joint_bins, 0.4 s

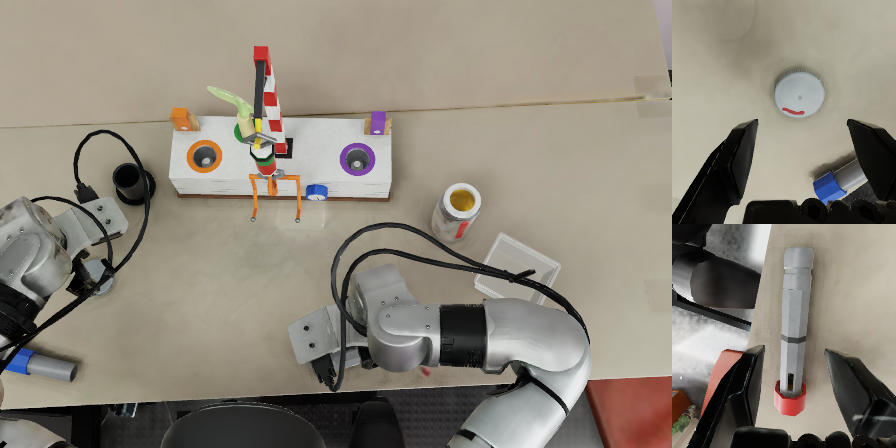R joints -76 -54 72 -38 17 67 69, 186 -86 66, -16 6 -99, 94 30 -13, 43. L joints -71 75 -70 7 -16 56 -70, 276 280 60, -1 0 -100, -82 -58 1, 66. Camera 79 -54 924, 29 0 -96, 1 -100 0

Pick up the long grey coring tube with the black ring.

128 129 129 128 128 129 128 128 128 128 128 128 128 128 128 200
